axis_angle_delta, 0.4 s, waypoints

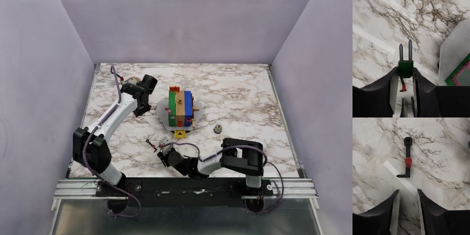R 166 112 23, 63 67 -38, 73 -68 3, 27. L 320 210 159, 42 28 -86, 55 -83 0, 21. Camera -162 46 951, 50 -1 -87, -1 -100 1

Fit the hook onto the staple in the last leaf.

right position: 1.5 2.0 0.8; rotation: 0.99 -0.07 -0.08 2.1; gripper: 2.7
left position: 0.0 0.1 0.0; rotation: -0.26 0.75 0.60 0.3; gripper: 0.0
